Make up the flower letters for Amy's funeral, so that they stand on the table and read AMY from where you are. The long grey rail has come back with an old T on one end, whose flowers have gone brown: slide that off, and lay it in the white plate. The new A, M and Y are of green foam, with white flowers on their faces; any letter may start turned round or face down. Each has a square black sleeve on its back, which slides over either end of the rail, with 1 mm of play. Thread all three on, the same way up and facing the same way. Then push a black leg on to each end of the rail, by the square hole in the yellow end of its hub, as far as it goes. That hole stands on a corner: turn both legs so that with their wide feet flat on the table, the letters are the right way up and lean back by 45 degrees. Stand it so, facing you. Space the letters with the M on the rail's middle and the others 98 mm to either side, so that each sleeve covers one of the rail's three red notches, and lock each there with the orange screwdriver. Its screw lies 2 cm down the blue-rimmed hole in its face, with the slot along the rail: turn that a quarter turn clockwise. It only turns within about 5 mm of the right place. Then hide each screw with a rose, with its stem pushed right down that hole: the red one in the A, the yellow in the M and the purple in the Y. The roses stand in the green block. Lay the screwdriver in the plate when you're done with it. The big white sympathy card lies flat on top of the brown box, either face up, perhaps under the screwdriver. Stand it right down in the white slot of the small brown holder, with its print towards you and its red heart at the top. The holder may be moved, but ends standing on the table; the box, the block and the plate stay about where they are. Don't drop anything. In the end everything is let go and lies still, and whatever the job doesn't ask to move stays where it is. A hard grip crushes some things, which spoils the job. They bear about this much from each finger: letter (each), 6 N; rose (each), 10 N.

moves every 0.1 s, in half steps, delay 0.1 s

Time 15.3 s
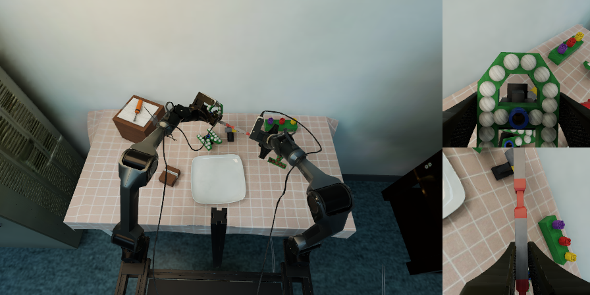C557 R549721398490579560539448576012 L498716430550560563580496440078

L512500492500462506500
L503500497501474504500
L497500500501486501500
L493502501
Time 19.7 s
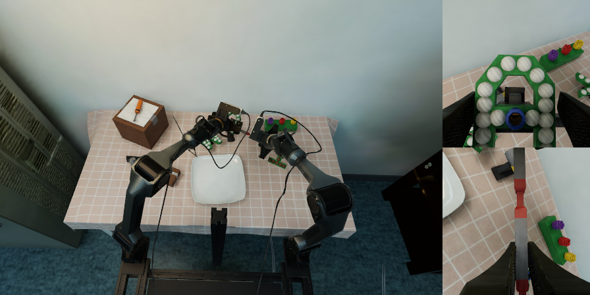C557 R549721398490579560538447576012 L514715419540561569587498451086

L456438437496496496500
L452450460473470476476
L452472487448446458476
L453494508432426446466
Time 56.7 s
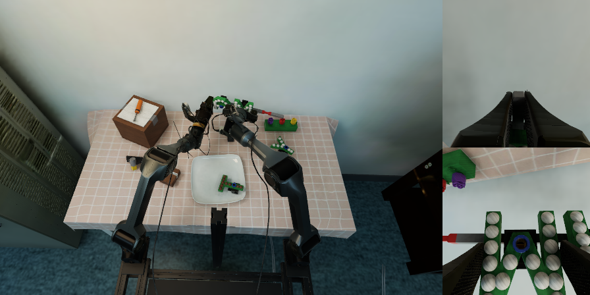C557 R529709434525551582404504527081 L495712452534484593499401484012

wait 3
R504500499
R510500496
R509500498
R507498499
R506494500 L499494501
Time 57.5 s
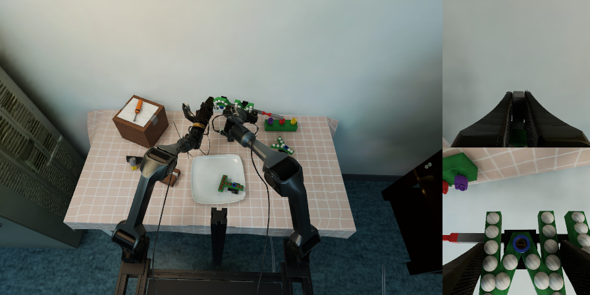C557 R529710433526551582404504528081 L495713452535485593500401484012

R506494500 L499494501
R506494500 L499494501
R506492500 L499494501
R506494500 L499496501
R504494502 L499496501
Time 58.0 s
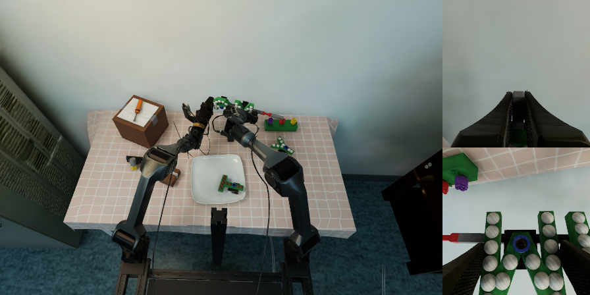C557 R530710433526551582404504527081 L495713452535485593500401484012

R504494502 L499496501
R501496501
R501496501
hold
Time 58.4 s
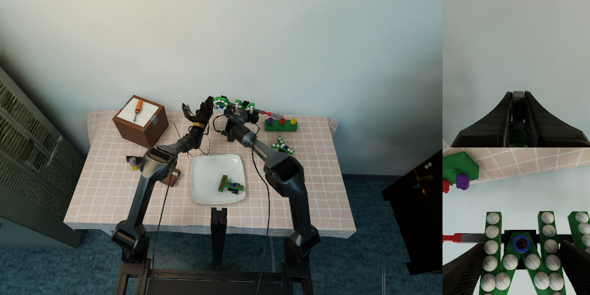C557 R530710433526551582404504528081 L495712452534485593500401484012

hold
R499498501501500501508
R499498501501500501508
R497498500501498499505
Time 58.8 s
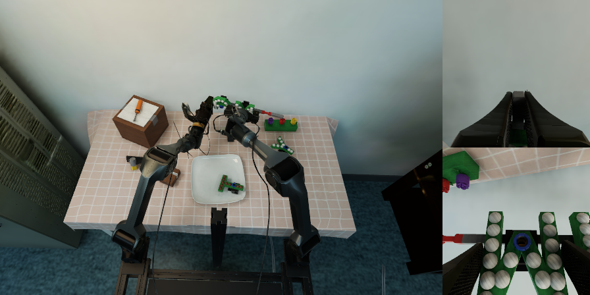C557 R531709433526551582404504528088 L494712452534484593499401483012

R496500498 L503502497
R494500500 L504502499
R494500500 L504502499
R490488480 L503502497
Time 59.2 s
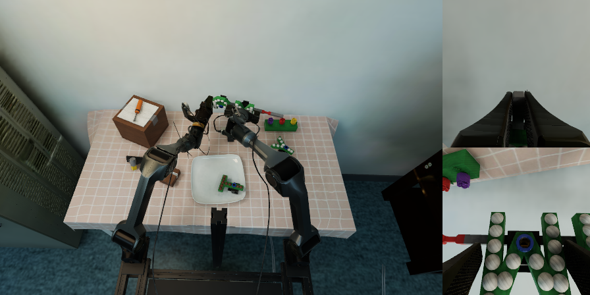C557 R531709433526551582404505528089 L494712452534484593499401483012

R485476460 L503502497
R489470434498506507500 L501502499
R494468416494512511500 L501504499
R536522421480538537489 L501504499
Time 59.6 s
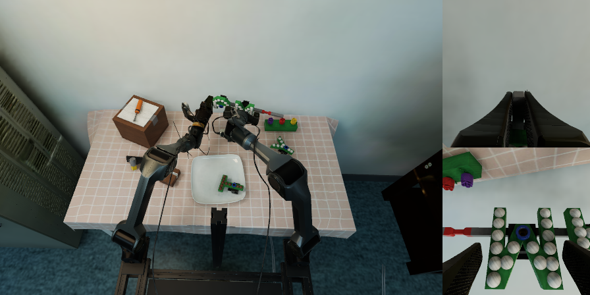C557 R529704425526551582404503529089 L494711452534484593499401483012

R575576434468562559489 L501504499
R595614438460584575484 L503508506491500502490
R599626437457594580489 L504512513486502505490
R580616430458600582485 L505518520476502506490
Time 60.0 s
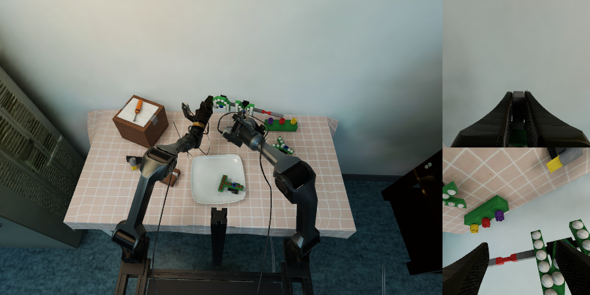C557 R546721413531578555433478571066 L495713453535489593500401488012

R563604426461600582489 L502520526470502509490
R557586432462602580483 L496522528461504511490
R558572439462604578487 L492524529457504512490
R585546463470600576490 L486526523455502514490
